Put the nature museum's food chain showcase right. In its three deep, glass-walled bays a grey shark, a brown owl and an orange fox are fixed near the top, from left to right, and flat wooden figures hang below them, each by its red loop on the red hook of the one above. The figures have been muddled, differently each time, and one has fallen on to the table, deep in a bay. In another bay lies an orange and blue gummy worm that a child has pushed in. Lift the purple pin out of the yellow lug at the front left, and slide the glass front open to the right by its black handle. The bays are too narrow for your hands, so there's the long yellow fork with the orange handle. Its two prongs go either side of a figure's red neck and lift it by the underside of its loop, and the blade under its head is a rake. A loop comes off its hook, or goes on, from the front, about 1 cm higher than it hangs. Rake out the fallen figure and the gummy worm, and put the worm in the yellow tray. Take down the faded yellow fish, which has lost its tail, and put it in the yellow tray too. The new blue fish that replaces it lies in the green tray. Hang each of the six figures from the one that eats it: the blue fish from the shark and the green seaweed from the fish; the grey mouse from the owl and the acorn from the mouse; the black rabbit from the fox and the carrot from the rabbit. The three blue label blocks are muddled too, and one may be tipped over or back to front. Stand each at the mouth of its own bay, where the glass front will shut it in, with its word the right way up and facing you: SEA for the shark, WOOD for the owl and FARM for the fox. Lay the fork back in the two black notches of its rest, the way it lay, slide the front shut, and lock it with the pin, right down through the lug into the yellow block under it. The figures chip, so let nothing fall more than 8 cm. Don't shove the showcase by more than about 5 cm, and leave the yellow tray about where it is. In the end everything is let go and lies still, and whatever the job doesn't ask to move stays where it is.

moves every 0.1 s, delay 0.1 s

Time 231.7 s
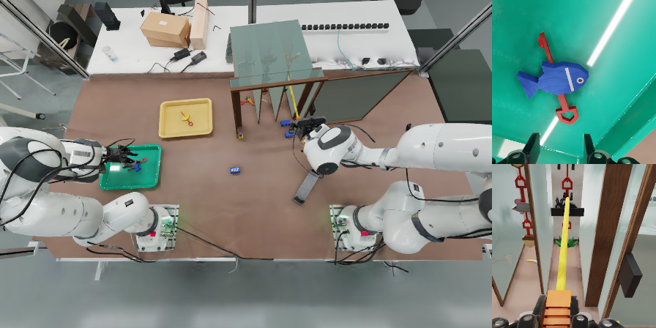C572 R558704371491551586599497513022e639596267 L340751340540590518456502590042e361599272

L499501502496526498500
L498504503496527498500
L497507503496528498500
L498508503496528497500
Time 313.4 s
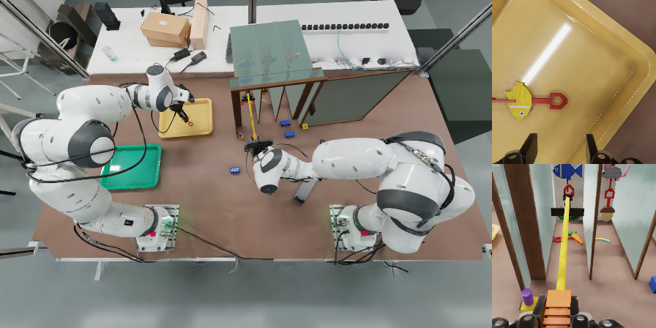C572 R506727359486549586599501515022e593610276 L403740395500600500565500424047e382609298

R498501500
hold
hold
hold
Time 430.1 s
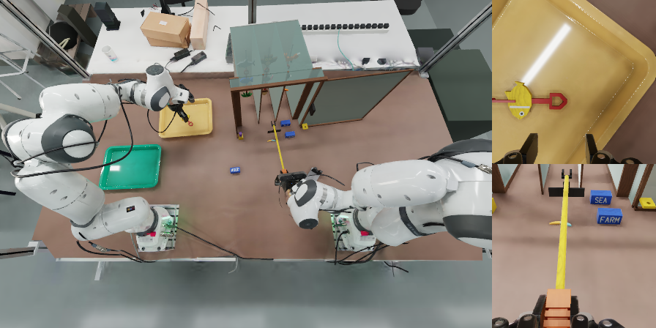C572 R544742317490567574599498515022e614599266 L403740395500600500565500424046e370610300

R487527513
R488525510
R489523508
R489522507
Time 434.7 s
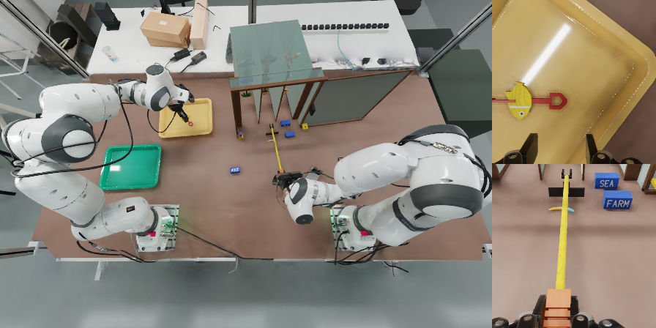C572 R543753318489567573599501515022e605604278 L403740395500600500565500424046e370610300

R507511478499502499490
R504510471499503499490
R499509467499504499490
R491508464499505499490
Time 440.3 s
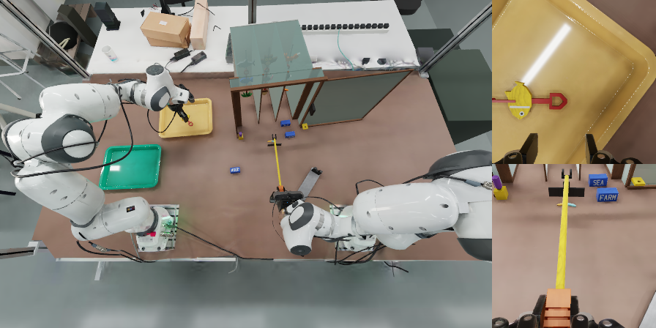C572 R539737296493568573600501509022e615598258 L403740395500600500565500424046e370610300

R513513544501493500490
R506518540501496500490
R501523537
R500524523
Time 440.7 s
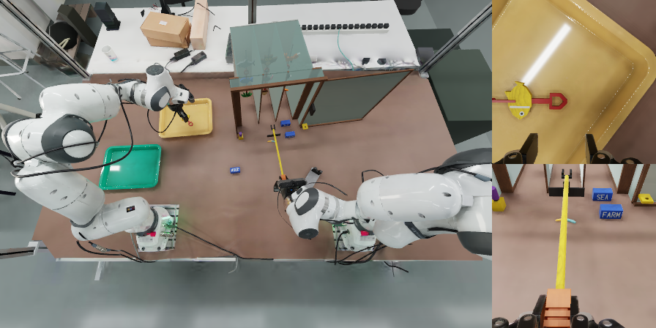C572 R542738309490566574599499514022e617598260 L403740395500600500565500424046e370610300

R497530518
R493531516497499501490
R491530515497499501490
R492531513497499501490
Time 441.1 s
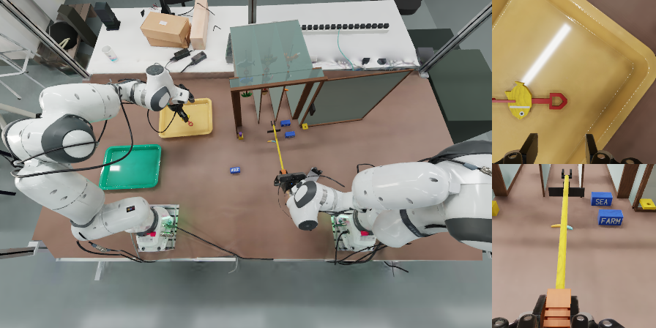C572 R543741316490566575599499514022e614599264 L403740395500600500565500424046e370610300

R492531510
R493529507
R494528505
R495526504
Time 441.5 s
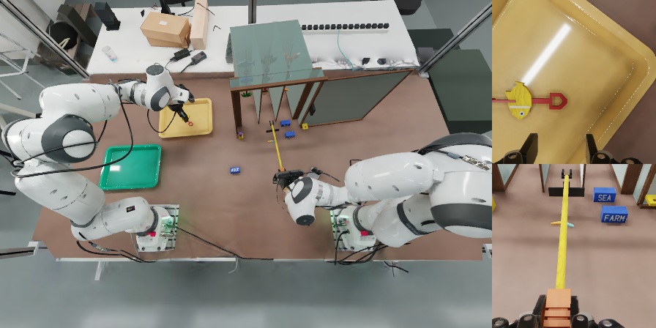C572 R542745319490567574599499515022e611601270 L403740395500600500565500424046e370610300

R495525504
R495524504
R497522502
R499520500
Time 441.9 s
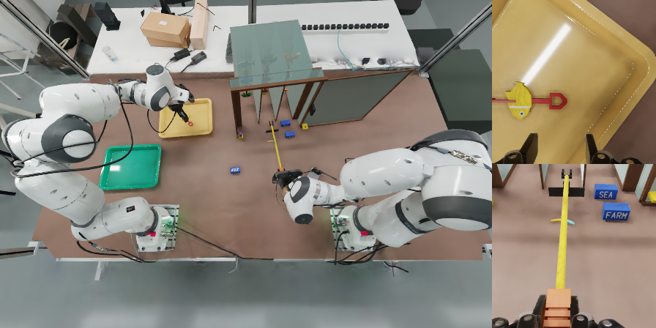C572 R542747320490567573599498515022e609602273 L403740395500600500565500424046e370610300

R499518499
R498516500
R498515500
R498515500
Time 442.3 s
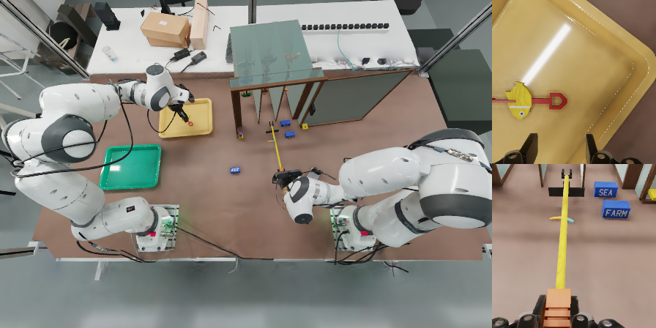C572 R542748320490567573599499515022e608602274 L403740395500600500565500424046e370610300

R498515499
R498512498
R497508498
R497503498
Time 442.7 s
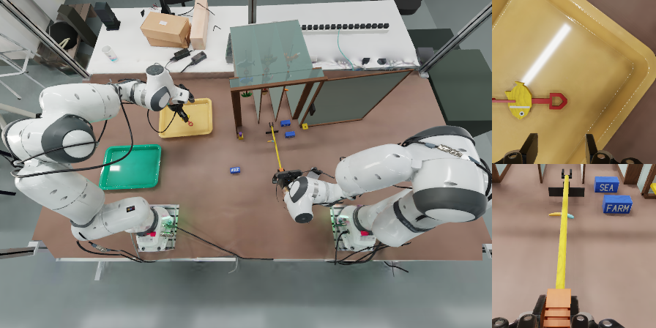C572 R542752320489568573599500515022e606604277 L403740395500600500565500424046e370610300

R498498499
R499496499
R501496500
R502496500
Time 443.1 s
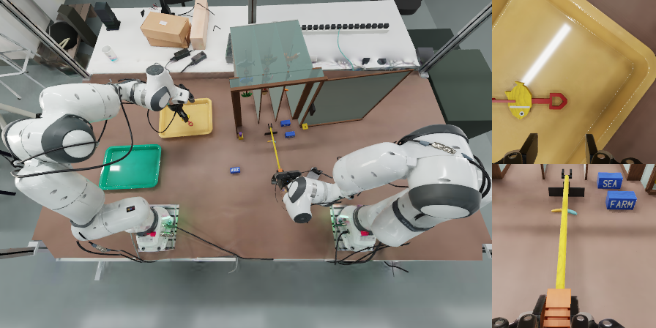C572 R541753319489568572599500515022e605605278 L403740395500600500565500424046e370610300

R502496501
R502496501
R503498500
R503501499
R506502494501501500490
R510503489
R511504484500502500490
R511505481
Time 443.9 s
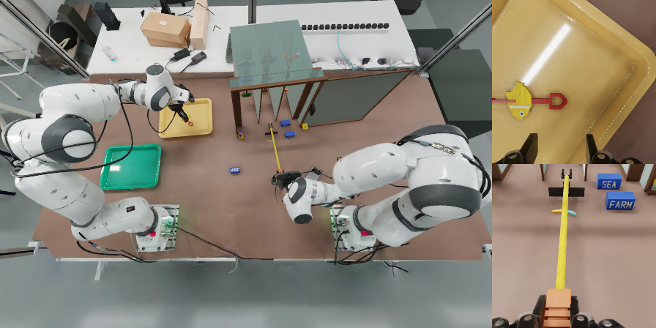C572 R541753319489568573599501515022e605605278 L403740395500600500565500424046e370610300

R513504476
R514504471
R509503465499504498490
R502502462499506498490
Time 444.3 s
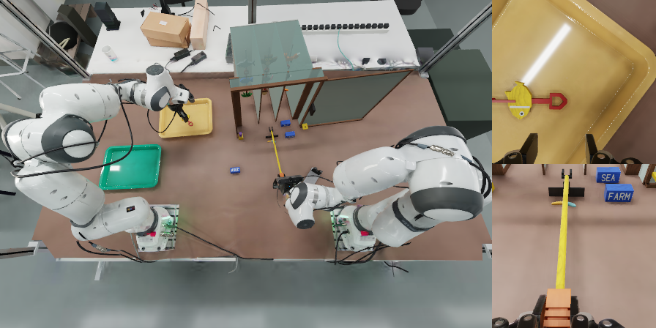C572 R543754313488568573599501515022e604605277 L403740395500600500565500424046e370610300

R493502461500506498490
R486503461499506499490
R481506461498507499490
R480509462497508498490
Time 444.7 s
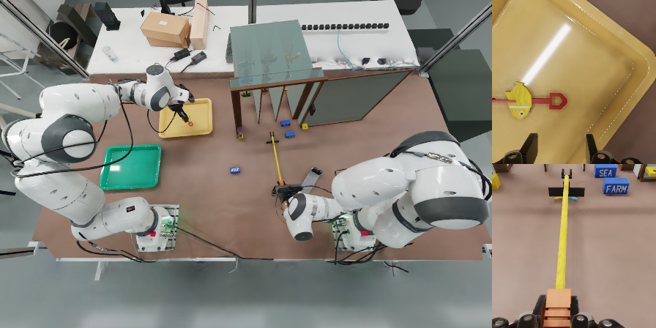C572 R540753303490567574599502512022e602605273 L403740395500600500565500424046e370610300

R480511462497509497490
R480513461497509497490
R480514460497509496490
R481514460497509496490
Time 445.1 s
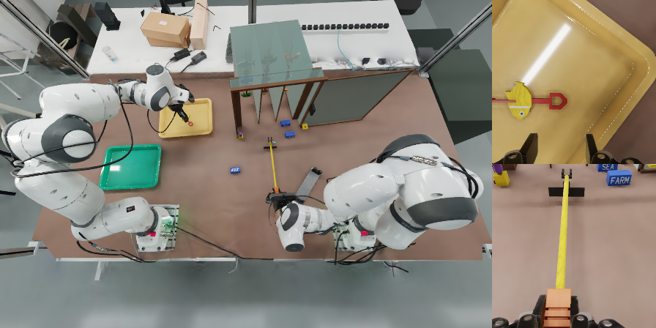C572 R533752293493567574600503507022e596608273 L403740395500600500565500424046e370610300

R481514460497510496490
R482513460497510496490
R486497469498508496490
R490481479499506496490
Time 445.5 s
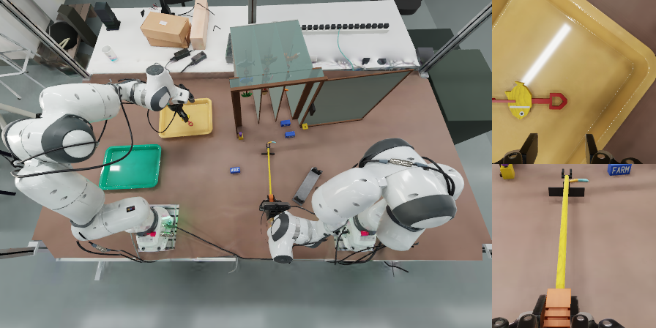C572 R526753283497568574600503501022e590612273 L403740395500600500565500424046e370610300

R499467487499504496490
R507457491500502496490e531475474
R520460497500501496490e539470470
R527465500501500496490
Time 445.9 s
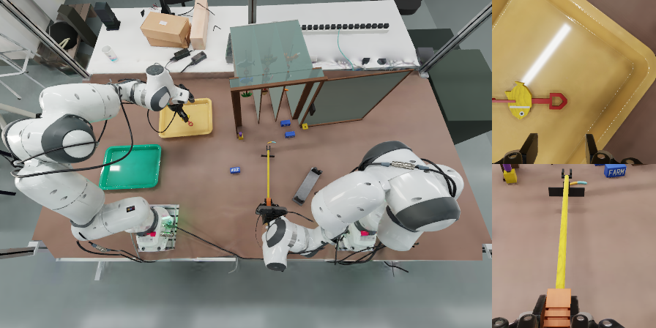C572 R523746279501568574600503496022e591611271 L403740395500600500565500424046e370610300

R532475501500499497490
R532484499499499497490
R530489499498499497490
R526491499498500496490
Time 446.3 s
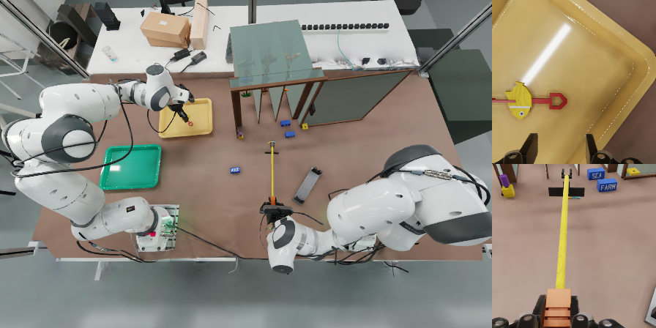C572 R528739280500566575600503497022e599605265 L403740395500600500565500424046e370610300

R522492500498500496490
R519492499497500497490
R517493498497500497490
R513494499497500497490
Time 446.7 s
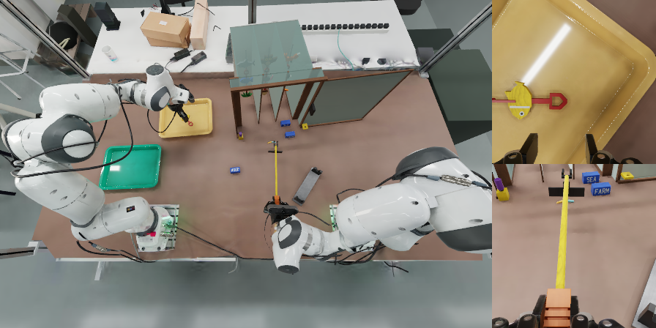C572 R532737281501566575600503497022e603603263 L403740395500600500565500424046e370610300

R509495500498500497490
R507496499497500497490
R507497497497500497490
R507498497497500497490
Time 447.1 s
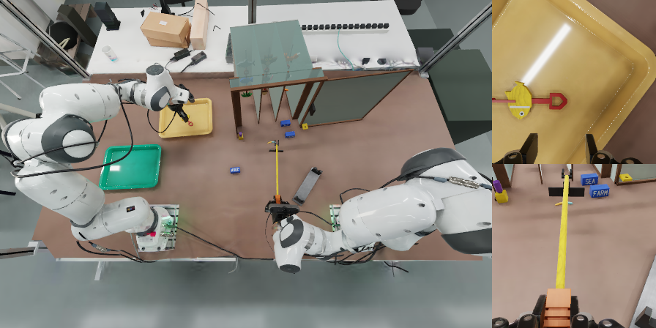C572 R533736281501565576600503497022e605602262 L403740395500600500565500424046e370610300

R507497496497500497490
R507497496497500497490
R506497497498499498490
R504497499
